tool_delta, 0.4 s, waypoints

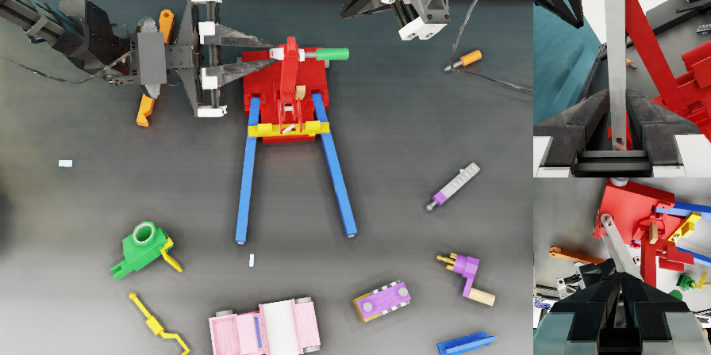R 92 632 381, -54 83 -13, 33 7 -94, 0. L -5 693 358, 100 -8 -1, 3 47 -88, 12. Camera 780, -1 96 27, 100 1 0

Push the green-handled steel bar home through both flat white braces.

R510526492501493464500 L500500500500500500488
